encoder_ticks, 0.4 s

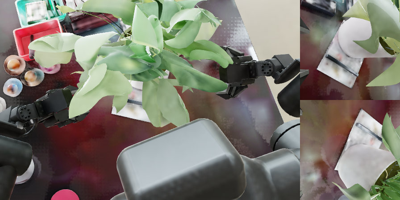R joints 34 -42 -7 -127 15 14 54, 293 -240 109, 34 53 -78, 94 -21 26, 104. L joints 3 52 -20 -122 -2 23 -58, 338 147 133, 12 -66 -74, -99 -2 -14, 57. Camera 77 35 1153, 19 -7 -98, -34 -94 0
2439,1569,1971,599,2219,2211,2662,104,2081,2637,1823,662,2028,2309,1383,57

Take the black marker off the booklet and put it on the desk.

2424,1503,2052,565,2293,2185,2696,71,1913,2568,1656,780,1934,2206,1261,43
